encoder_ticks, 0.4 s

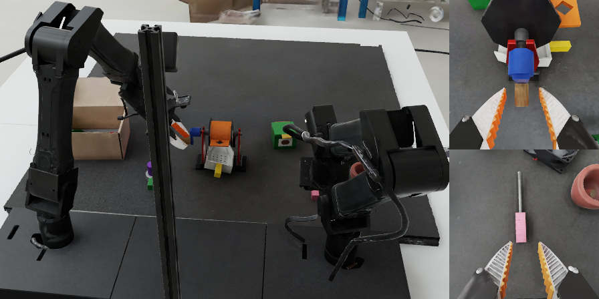R joints 19 51 12 -23 9 13, 198 -256 51, 50 -3 -87, -2 -100 2, 34. L joints -16 110 61 -25 39 66, 328 73 71, 2 -66 -75, -100 -1 -1, 41. Camera -727 -118 813, 81 7 -59, 8 -100 0
2266,2623,2183,1786,2150,2194,34,1868,3300,2744,1767,2488,2804,41

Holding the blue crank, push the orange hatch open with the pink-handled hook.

2259,2636,2189,1814,2126,2178,34,1867,3300,2744,1767,2488,2804,40
